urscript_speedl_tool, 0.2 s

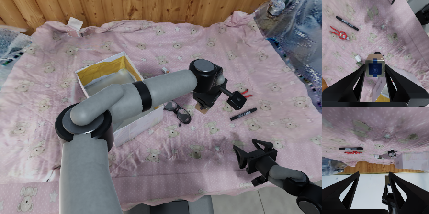R 341 721 210, -28 55 79, -94 0 -33, 73. L 198 638 338, 15 99 -3, -60 6 -80, 47. Camera 856, 5 90 44, 100 -6 0

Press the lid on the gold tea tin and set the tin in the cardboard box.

speedl(in_tool([-0.005, -0.001, 0.001, 0.00, 0.00, 0.00]), a=5) # right
rq_move(42) # right
speedl(in_tool([-0.229, 0.043, -0.042, 0.21, -0.01, -1.12]), a=5) # left
rq_move(159) # left
